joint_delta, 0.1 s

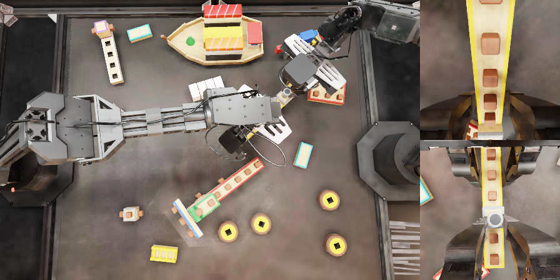R joints -45 2 29 30 63 -103, 165 -176 94, -35 32 -88, 74 67 -5, 16. L joints 7 48 -35 11 63 143, 124 -135 39, 18 -26 -95, 74 67 -4, 31. Camera -29 15 697, 13 0 -99, -1 -100 0

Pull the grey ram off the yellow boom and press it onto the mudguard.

R499473487514512502484 L502516513500507497469
